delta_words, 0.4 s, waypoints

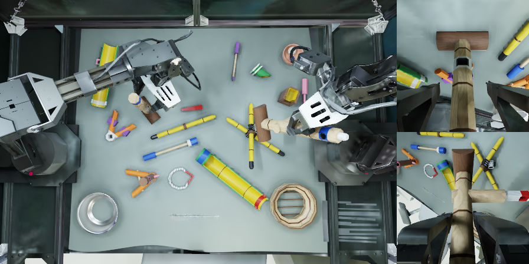R 215 574 51, -34 90 -27, 83 42 37, 26. L -151 743 143, -40 86 -31, 61 0 -79, 55. Camera 854, 0 100 7, 100 0 0

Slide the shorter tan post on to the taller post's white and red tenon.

R right 0 close 26 L left 7 down 24 near 5 tipaway 0 close 1
